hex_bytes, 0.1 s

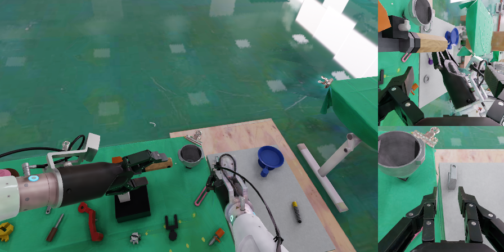R 152 685 399, -4 59 81, 99 -10 12, 30. L -42 519 302, 71 50 49, 49 -86 17, 96. Camera 763, 6 75 65, 100 -7 0

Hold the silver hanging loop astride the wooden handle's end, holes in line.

8098188147FF7E7834B178048017FF800800800000
